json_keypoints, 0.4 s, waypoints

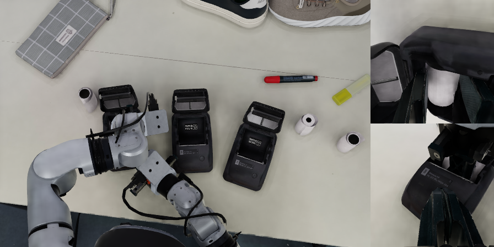R 262 104 43, 52 81 -27, 84 -54 -1, 0. L 332 134 28, 32 19 -93, -89 -27 -36, 30. Camera 55 -44 915, 32 5 -95, 14 -99 0
{"right": {"points": [198.8, 7.0, 75.4, 253.1, 109.4, 43.0, 269.9, 98.6, 42.9]}, "left": {"points": [293.9, 110.2, 139.3, 309.6, 126.8, 18.8, 354.2, 140.3, 36.9]}}

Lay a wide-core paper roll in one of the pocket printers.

{"right": {"points": [197.7, 4.6, 69.6, 252.1, 105.7, 33.2, 268.8, 94.6, 33.0]}, "left": {"points": [288.9, 110.7, 176.6, 302.3, 125.1, 55.0, 352.0, 140.3, 75.0]}}
